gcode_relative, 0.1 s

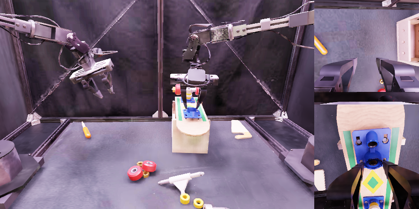R 174 -99 170, 0 -1 -100, 12 99 0, 29. L 245 202 196, 32 -38 -87, -15 -92 35, 36. Camera -467 43 409, 94 -4 -34, -4 -100 0

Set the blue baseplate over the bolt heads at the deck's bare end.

T1 G91 G1 X0.0 Y-0.1 Z-1.0 A0.0 B0.0 C0.0 S0.0
T2 G91 G1 X0.0 Y0.0 Z0.0 A0.0 B0.0 C0.0 S34.5
